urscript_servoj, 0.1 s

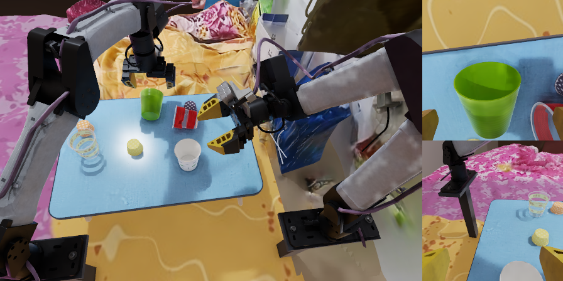R joints 21 93 33 9 -75 -47, 208 -60 209, -19 96 -21, 98 19 -4, 73. L joints -27 157 147 -78 -1 -21, 466 76 94, 3 -1 -100, -9 -100 0, 94. Camera -101 -4 662, 52 -11 -84, -12 -99 6
servoj([0.3684, 1.6246, 0.5818, 0.1590, -1.3013, -0.8256]) # right
rq_move(59) # right
servoj([-0.4678, 2.7469, 2.5646, -1.3593, -0.0117, -0.3735]) # left
rq_move(2) # left

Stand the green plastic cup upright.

servoj([0.3323, 1.5397, 0.4806, 0.5314, -1.3254, -0.5193]) # right
servoj([-0.4674, 2.7497, 2.5706, -1.3604, -0.0180, -0.3718]) # left
rq_move(1) # left
